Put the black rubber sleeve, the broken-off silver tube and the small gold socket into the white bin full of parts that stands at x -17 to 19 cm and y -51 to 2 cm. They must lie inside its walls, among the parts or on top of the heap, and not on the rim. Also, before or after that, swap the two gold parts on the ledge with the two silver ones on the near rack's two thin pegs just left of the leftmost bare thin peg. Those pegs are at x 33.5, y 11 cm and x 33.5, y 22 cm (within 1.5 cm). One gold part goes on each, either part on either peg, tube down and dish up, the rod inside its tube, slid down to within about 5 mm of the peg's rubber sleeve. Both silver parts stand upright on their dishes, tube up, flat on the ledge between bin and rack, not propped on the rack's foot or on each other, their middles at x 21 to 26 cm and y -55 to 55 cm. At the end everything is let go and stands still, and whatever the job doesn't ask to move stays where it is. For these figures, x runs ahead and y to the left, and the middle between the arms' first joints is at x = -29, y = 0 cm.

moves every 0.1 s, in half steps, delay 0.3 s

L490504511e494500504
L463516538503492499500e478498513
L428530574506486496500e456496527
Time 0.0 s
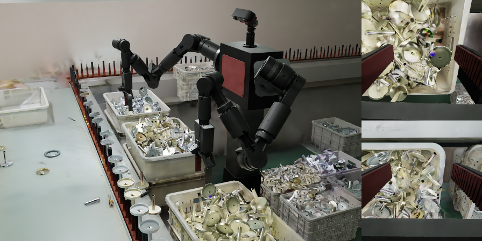C520 R425683787501600502466499594086e458651827 L520683581500600502467499594088e564656569

L401542609506482496500e434490540
L383550634501478496500e419484553
L378554649497474497500e410476565
L377556651494470500500e407466573
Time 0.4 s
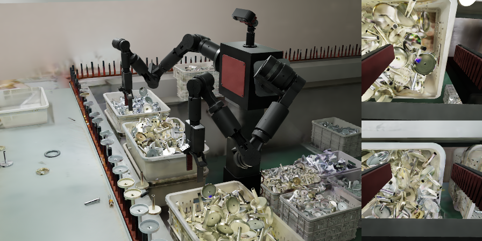C520 R425683787501600501466499594086e458651827 L506688595502600505457497590087e556654574

L381558644490470503500e412460577
L391554624485470507500e421456576
L400544598483472513500e433456573
L414534573484476515500e450460562
